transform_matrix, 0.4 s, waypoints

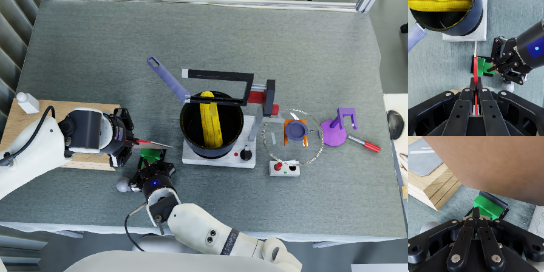R 383 133 69, 69 39 -62, 48 -87 -1, 0. L 389 139 232, 24 -20 -95, -97 2 -25, 5. Camera 122 -36 988, 36 1 -93, 4 -100 0
right matrix: 0.544 0.484 0.685 0.383 0.293 -0.875 0.386 0.133 0.786 -0.009 -0.618 0.069; gripper: 0.000
left matrix: -0.072 -0.969 0.237 0.389 -0.979 0.023 -0.204 0.139 0.192 -0.246 -0.950 0.232; gripper: 0.005

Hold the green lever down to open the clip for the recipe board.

right matrix: 0.535 0.487 0.691 0.385 0.299 -0.874 0.384 0.132 0.790 0.002 -0.613 0.071
left matrix: -0.127 -0.988 0.089 0.412 -0.991 0.129 0.024 0.110 -0.035 -0.086 -0.996 0.225; gripper: 0.000
